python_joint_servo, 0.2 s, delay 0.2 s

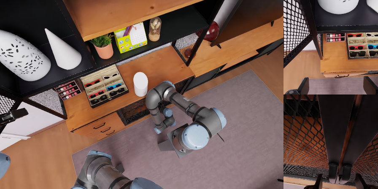R joints -81 -211 -89 65 89 1, 421 -373 -833, 57 7 -82, 12 -99 0, 56. L joints -45 -54 -111 -86 70 42, 377 352 129, 47 -4 -88, -3 -100 2, 87. Camera 53 -28 644, 35 -17 -92, -44 -90 0
right.servo_j([-1.411, -3.683, -1.551, 1.129, 1.550, 0.024])
right.gripper.move(0.056)
left.servo_j([-0.792, -0.939, -1.939, -1.499, 1.214, 0.735])
left.gripper.move(0.087)

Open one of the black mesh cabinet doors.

right.servo_j([-1.411, -3.683, -1.551, 1.128, 1.553, 0.024])
right.gripper.move(0.000)
